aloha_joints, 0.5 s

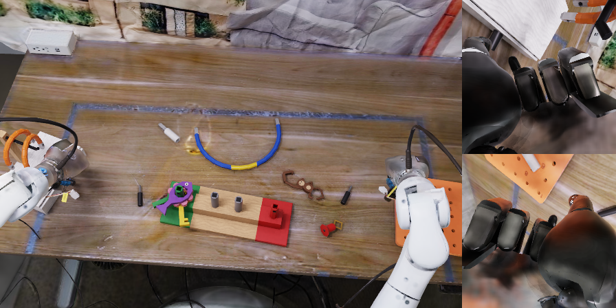R joints -52 2 25 -121 -90 31 68, 517 -382 116, 4 -11 -99, -97 24 -6, 33, tips -2 -140 244, -2 -184 245, 9 -146 145, 33 -145 138, 48 -147 128. L joints 70 67 -1 -106 66 -18 -27, 513 431 65, 16 47 -87, 95 -31 0, 33, tips -38 148 232, -37 190 232, -13 155 133, 7 158 128, 24 168 121. Camera -8 -32 1105, 51 4 -86, 8 -100 0
[1.219, 1.161, -0.009, -1.847, 1.148, -0.317, -0.470, 0.35, -0.038, 0.148, 0.232, -0.037, 0.190, 0.232, -0.013, 0.155, 0.133, 0.007, 0.158, 0.128, 0.024, 0.168, 0.121, -0.914, 0.030, 0.432, -2.110, -1.576, 0.548, 1.192, 0.35, -0.002, -0.140, 0.244, -0.002, -0.184, 0.245, 0.009, -0.146, 0.145, 0.033, -0.145, 0.138, 0.048, -0.147, 0.128]

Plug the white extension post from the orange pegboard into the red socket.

[1.219, 1.161, -0.009, -1.847, 1.148, -0.317, -0.470, 0.38, -0.038, 0.148, 0.232, -0.037, 0.189, 0.231, -0.013, 0.155, 0.133, 0.007, 0.158, 0.128, 0.024, 0.168, 0.121, -0.862, -0.012, 0.535, -1.960, -1.564, 0.517, 1.141, 0.38, -0.001, -0.141, 0.244, -0.002, -0.183, 0.244, 0.009, -0.146, 0.145, 0.033, -0.145, 0.138, 0.048, -0.147, 0.128]
